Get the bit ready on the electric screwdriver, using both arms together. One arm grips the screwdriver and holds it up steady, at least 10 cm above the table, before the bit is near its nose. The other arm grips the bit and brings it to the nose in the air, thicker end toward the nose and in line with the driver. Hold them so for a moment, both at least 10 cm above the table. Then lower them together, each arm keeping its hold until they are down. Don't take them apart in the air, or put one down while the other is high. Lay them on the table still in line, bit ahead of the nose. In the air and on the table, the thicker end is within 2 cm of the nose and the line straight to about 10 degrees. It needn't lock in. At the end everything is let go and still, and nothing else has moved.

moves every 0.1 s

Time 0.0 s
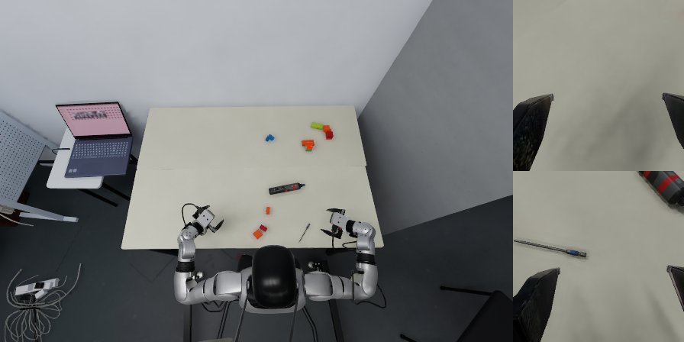C567 R564758300433565536537488592082e584728238 L449757308550557566572515432082e430734233

R499501497499496497460 L507501507500502501468
R497501494497491494460 L514502513501504502468
R495502491496485490463 L522504520500506503481
R494502490495482488481 L527507522499507504500
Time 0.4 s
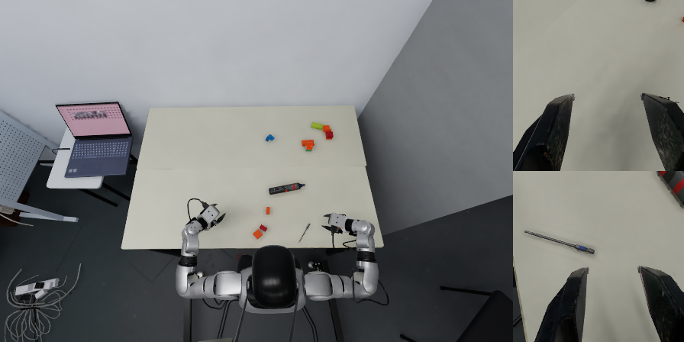C567 R562759298434570526525488596035e585726240 L455756313553556564567518428050e430735239

R493504488495481487493e505480511 L530509523499508505500
R493505488496481487500e505478511 L530511521499508506500
R491505488497480488500 L531511520498508506500
R488504490498481490500 L532510520498508506500
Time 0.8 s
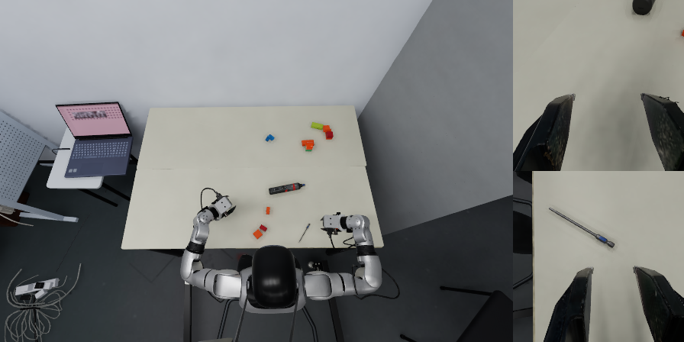C567 R560760294442581508500490600031e586720244 L467757322557558558558523421050e433736251

R491504490498480487500 L532510519498508507500
R493505490499480486500e500486511 L532510518499507507500
R492504491500480486500e500485511 L533509517499507508500
R492506490500481487500 L533507517500507508500
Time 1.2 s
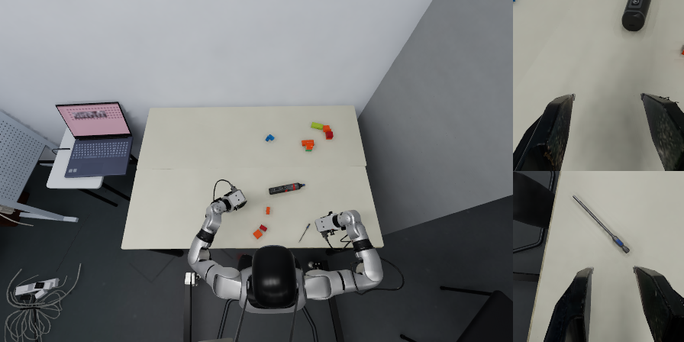C567 R557760291455589495475493597031e586716248 L480759328558563552547526416050e438736263

R490506491501481488500 L533506516500507508500
R491505493502480487500 L533507515500506508500
R490505494503480487500e498494511 L534506514500506509500
R490505495504480488500e497492512 L534505514501506510500
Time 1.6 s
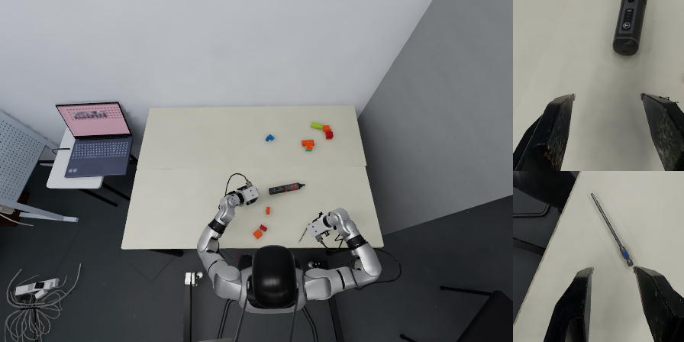C567 R553761289471595489451495587031e585716252 L493761333557567547537530412050e447735272

R491506494504480488500 L535504513501506510500
R489507494505480489500 L535504512501506510500
R489506496506481490500 L532503511501505510500
R491504498506484491500 L527502509502504509500
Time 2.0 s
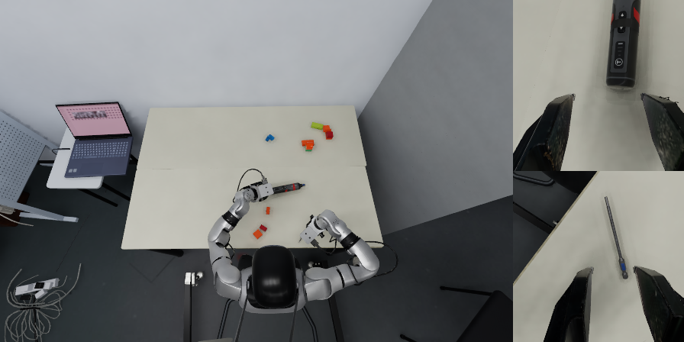C567 R549763287485598490431497573031e584715255 L505763336554573543527533410050e457732279

R493503500505487493500e497493510 L522501508502503508500
R496501501503492495500e498489508 L513499506502502505500
R497503499502494496500 L511497505502502505500
R496504497501495497500 L513496505503502504500
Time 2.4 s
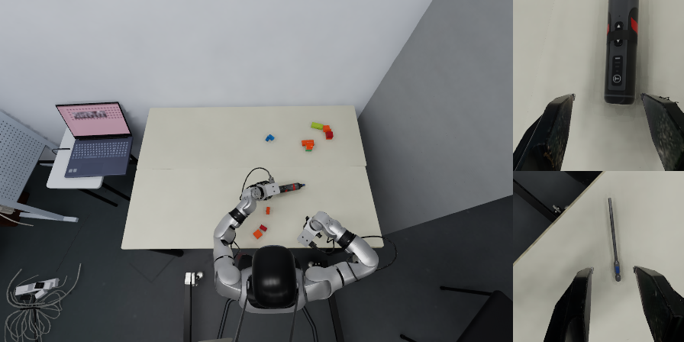C567 R547764287493599492424500564031e583714258 L510764338550576541523535409050e462730282

R496502500503494497500 L515495504503503504500
R496501502503495498500 L512496504503502504500
R497500502502495498500e498492505 L511495504503502503500
R497500502502495498500e498490506 L511494504503502503500
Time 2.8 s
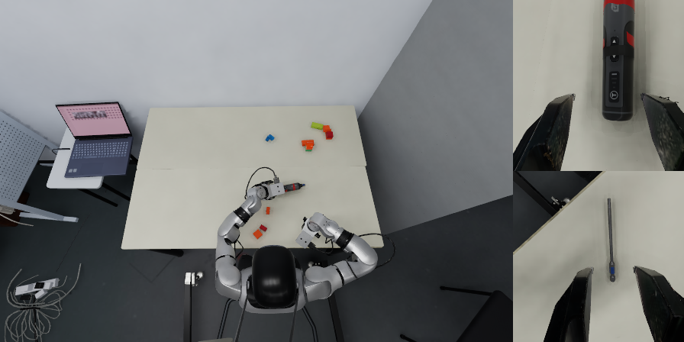C567 R546764287495600494420500560031e583714259 L514764338549577541520535409050e466729283

R497502500502496498500 L510494505503502503500
R496504496500496499500 L511494505503502503500
R498501500 L508495503503502502500
R498500502 L505494503503501502500
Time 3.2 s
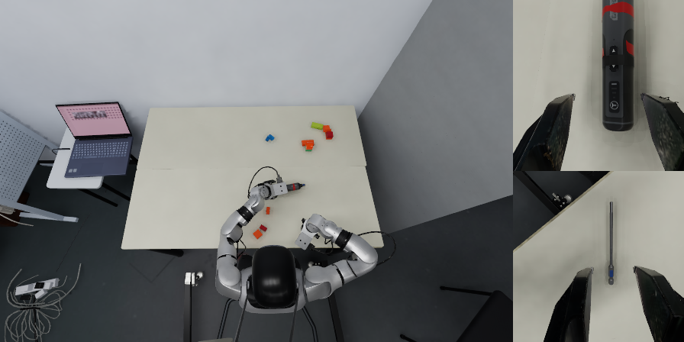C567 R545765286497600495417501556031e582712260 L516765338548578541519536409050e469728284

R499499503 L503494503503501501500
R499499503 L503494503503501501500
R499499503 L504493502503501501500
R499499503 L503493502
R499500502 L503495502
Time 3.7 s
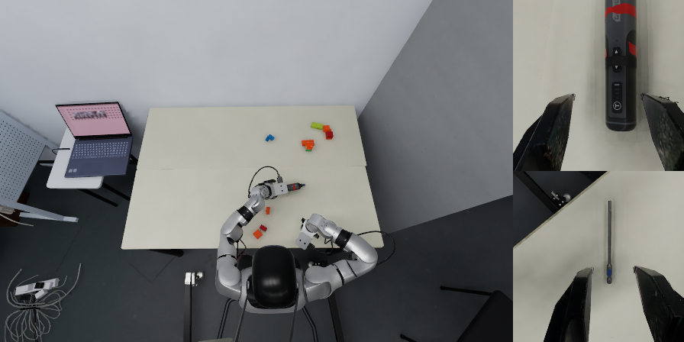C567 R545765287498600495417501556031e582712260 L516764339547578542518538409050e469728284

L503496501
L501498501
hold
hold
R500505500 L503505501
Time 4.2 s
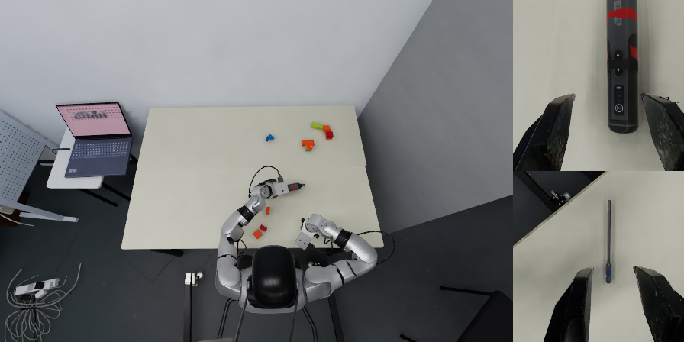C567 R545765287498600496417500555031e582712260 L517763339547577542518539410050e470727284

R500510500 L505510502
R501517500 L509517505
R502521500 L510520507
R502522500 L508522506
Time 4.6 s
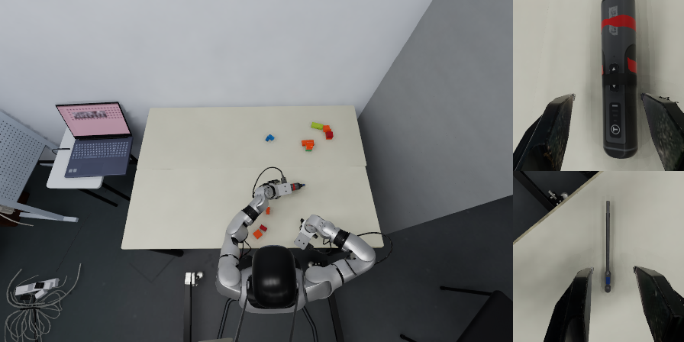C567 R545769288497600496417500556031e582714261 L521767340548577542517539409050e474728283

R501520499 L503520504
R501517498e498502503 L501517503
R501511498e499499503 L500510502
R502510498 L500509501
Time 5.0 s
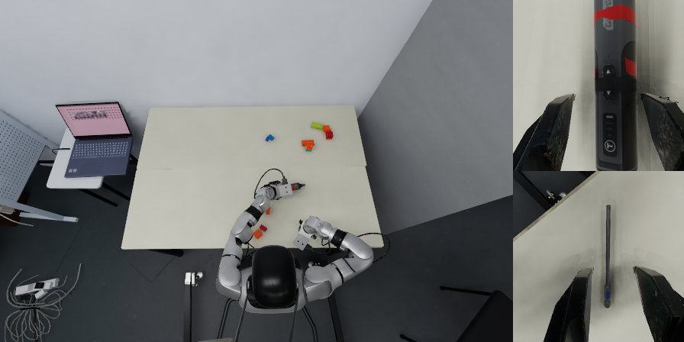C567 R544775287497600496417500555031e581716262 L522773341547577543517539410050e479728283

R503510498 L501508501
R502510499 L501509500
R501510498 L501509501
R501510498 L501509501
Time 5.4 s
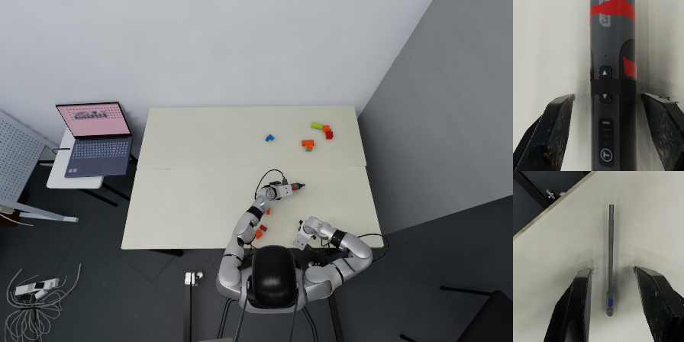C567 R545778288498600497417500556031e581717262 L523776341547577543517539410050e481727282

R501509498 L501509500
R501506498 L498507500
R500504497 L498504500
R500502497 L498503500
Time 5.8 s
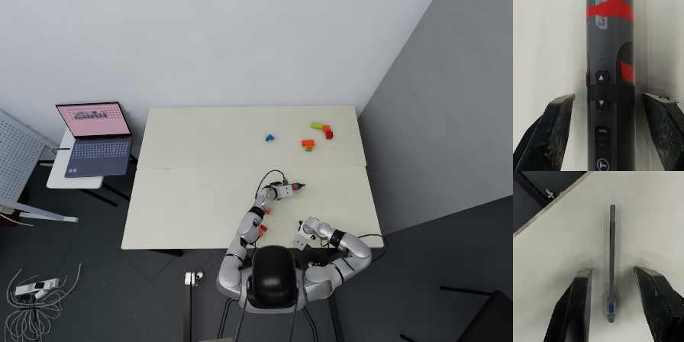C567 R545780288498600497417500556031e580718262 L524777341548577543518540410050e485726282

R500502497 L498503499
R500502497 L498503499
R500501497 L498503499
R500501497 L498503499
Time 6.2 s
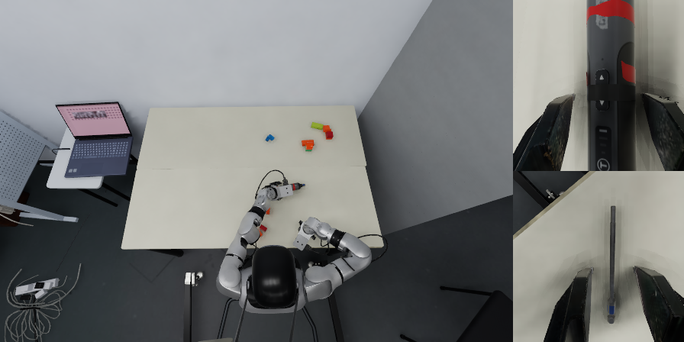C567 R545780288498600497417500556031e580718262 L524777342548577543518539410050e485725282

R500501498 L498503499
R500501498 L499503499
R500501498 L499503499
R500501498 L498502499
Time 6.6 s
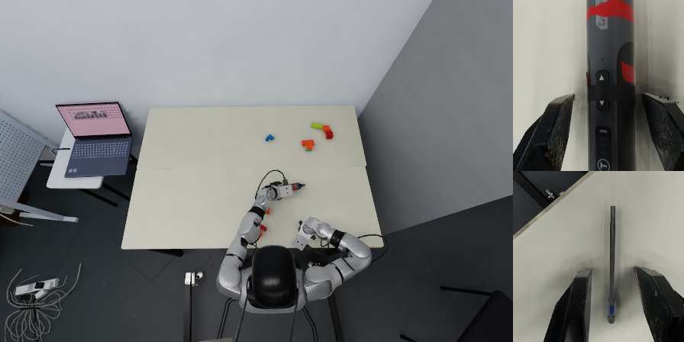C567 R545780288498600497417500556031e580718262 L524777342548577543517540410049e485725282

R500501498 L498502499
R500501498 L499502499
R500501498 L499502499
R500501498 L499502499
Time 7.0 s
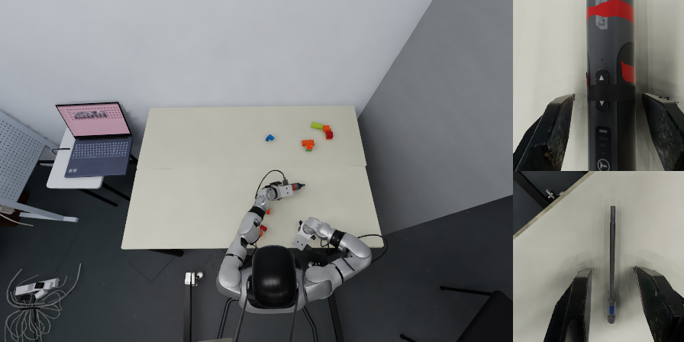C567 R545780288498600497417500556031e580718262 L524777342548577543517540410049e485725282

R500501498 L499502499
R500501498 L499502499
R500501498
R500501498
R500501498
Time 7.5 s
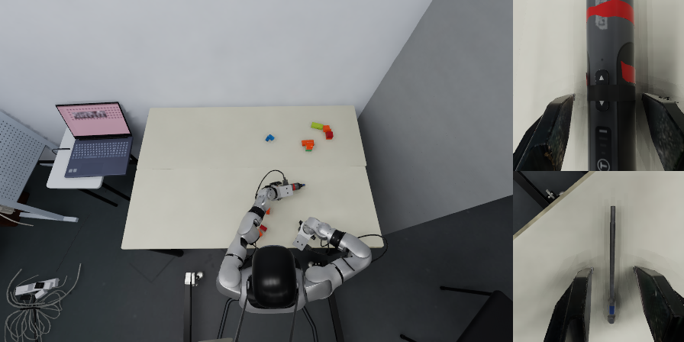C567 R545780288498600497417500556031e580718262 L524777342548577543517540410049e485726282

R500502498499499500491 L500501499499501500492
R500504498499499500491 L499501499499501500492
R501503499499499500473 L498501501499500500460
R501503499500500500477 L499500502500499500460
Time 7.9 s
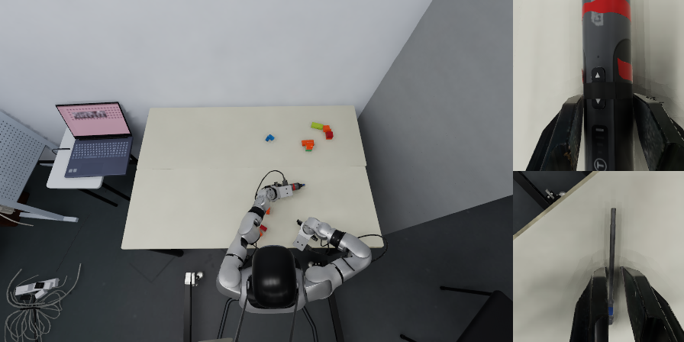C567 R545780287498600496416500555007e580718262 L523778341548577542517539409034e485725282

R500500500500500500490 L500500500500500500467
R500500500 L500500500500500500467
L500500500500500500467
hold
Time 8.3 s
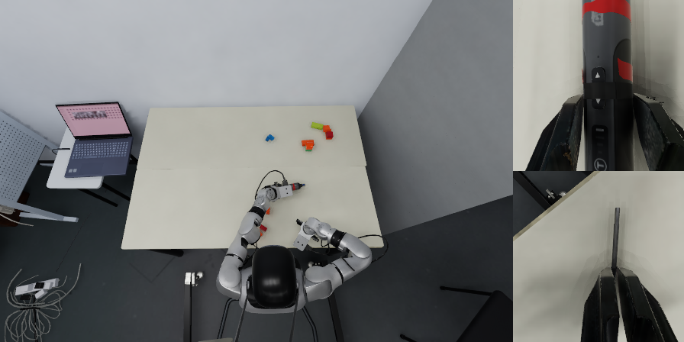C567 R545780287498600496416500555003e581718262 L523778341548577542517539410034e485725282

R500486500 L500486498
R500486500 L500485500
R499475501 L506471499
R498460504502497501499 L508452500503506498490
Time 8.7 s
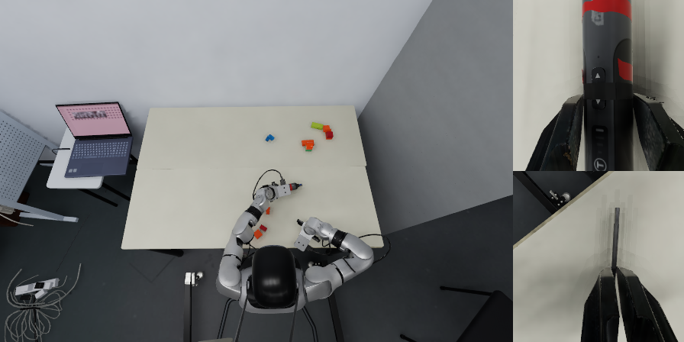C567 R546775287498600496416501554003e581715261 L519775340544580540519535408034e478727283

R499445505502493500499 L502435502504508497490
R498450504503486500499 L493439500504512497490
R499460503503482500499 L489449496504515496490
R500472503503479500499 L487461494504516496490
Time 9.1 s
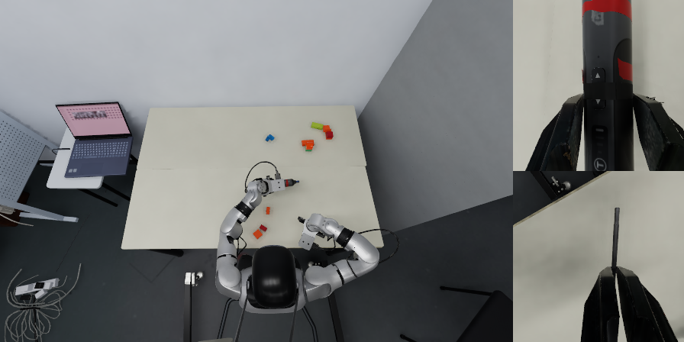C567 R546760288500600498408501539003e582708260 L512760341548580536510536407034e468724285

R500477504504479500499 L488466493504516496490
R501481505504479500499e498486501 L490472491503516496490
R501483504504479500499e498486501 L488473492503514495490
R501487501502479500499 L488475491504514495490
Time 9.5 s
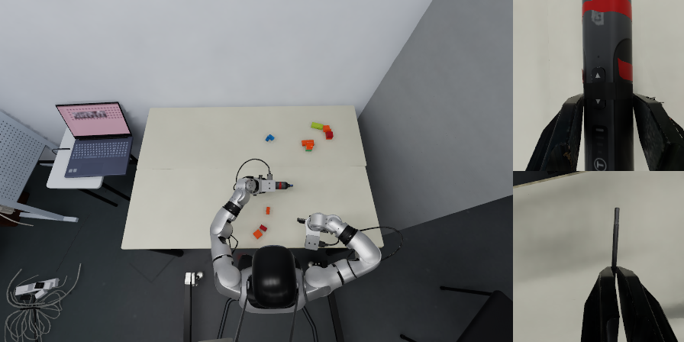C567 R546754289501600503401501513003e582704261 L504755337553580528497534406034e459722284

R500490498501479500499 L488476490504514495490
R498489500502479501499 L488478488504514495490
R497489500502479501499 L488479488504514495490
R496489501502479501499 L487481486505513495490
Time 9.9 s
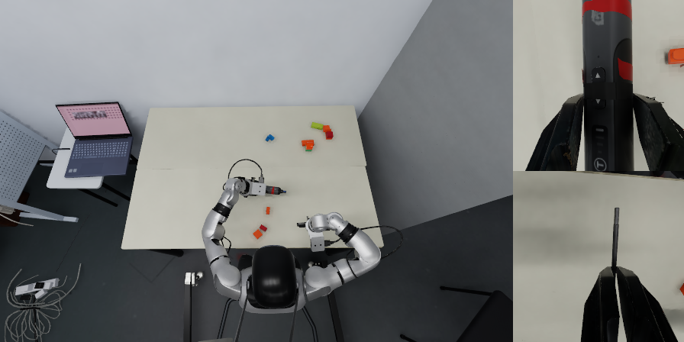C567 R546752288500600503400501490003e581703261 L497753333556580520486533407034e453721282

R496490500502479501499e496491504 L486482486505513495490
R496491499501478502499e496490505 L486483484505513495490
R498495496500479501499 L487482484505514495490
R498498495499479499499 L486483482505514495490
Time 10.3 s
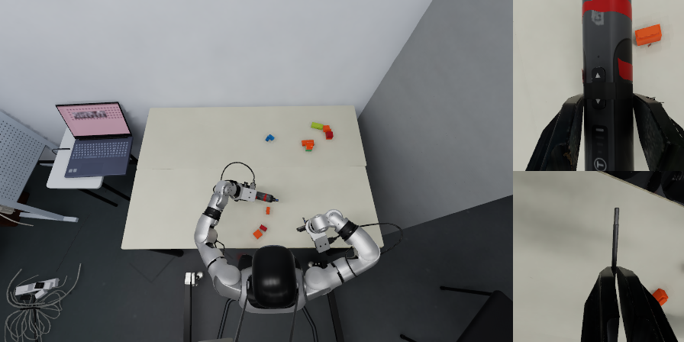C567 R545749286498600503408500461003e580701263 L488753326559580511473533409034e445722278

R495497496500479500499 L486483481505513495490
R495496496500479500499 L485483479505513495490e480491486
R496495496500480499499 L487482481506512495490e481489486
R496494499501486500499e495491505 L494485486505509495490
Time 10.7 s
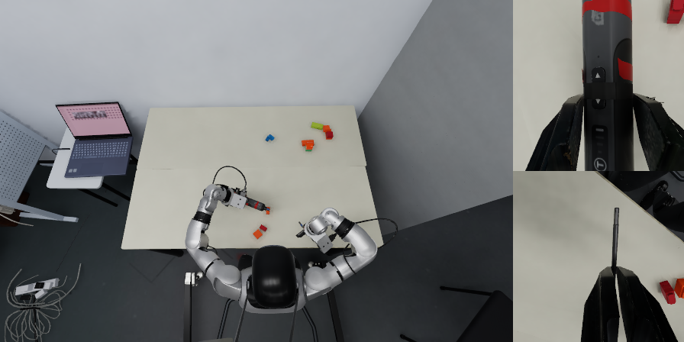C567 R543749284498600501421499439003e578701266 L480752319561579505463533413034e438720273

R496495497500487499499e494490505 L499487488504509495490
R497497496499487499499 L497487489504507496490
R496498495499488499499 L496487492505506496490
R495496495499486499499 L500486497505504496490
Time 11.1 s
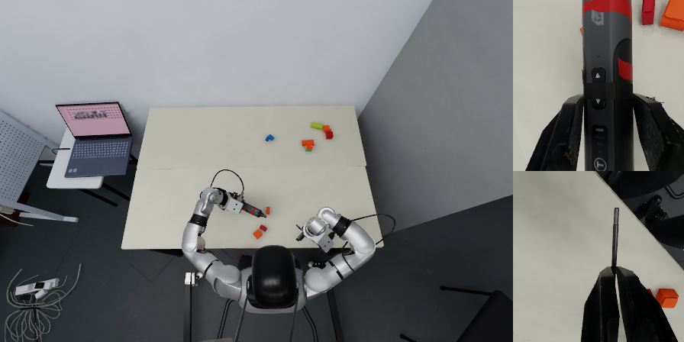C567 R542749282500600499431499427003e576699268 L477752314561579500457533416034e436719271

R494495495500486498499 L504485502505502495490e497489499
R495496495499487498499 L504486504505501496490e497488499
R495496494499488499499 L504488503504501496490
R495496494499489499499 L506490502504502495490
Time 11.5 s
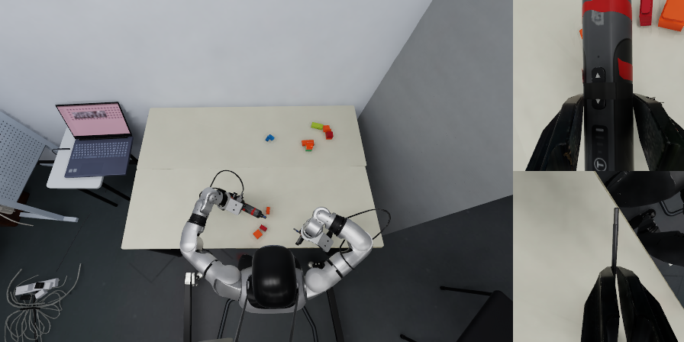C567 R541748280502600498444500417003e574699270 L477751313561579499456533417034e435717270

R494495494499489499499 L504487504504501495490
R494495495499490499499 L503489505504500496490
R496496497500494499499 L502493503503500498490
R498497499 L502495502e499493500
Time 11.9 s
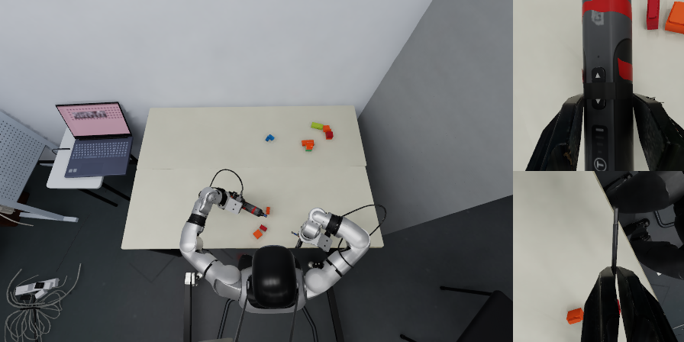C567 R539747278504600497453500412003e573698272 L478749315564577502457538418034e435717270

R498497500 L501497501e499494500
R498497501
R498497502 L499504498
R498497502 L499502499
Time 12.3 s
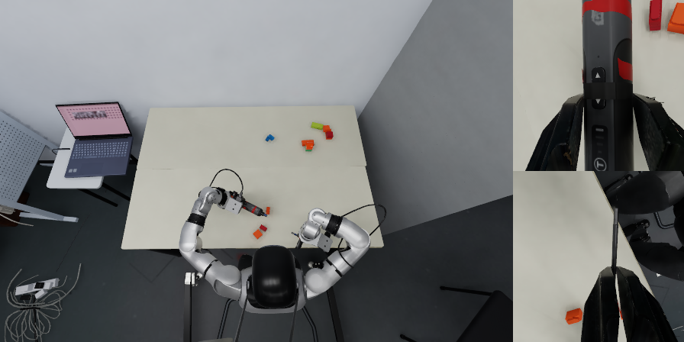C567 R539747278505600497454500411003e573698272 L478748315564576502457539418034e435716270

R498497502
R499498501
hold
hold
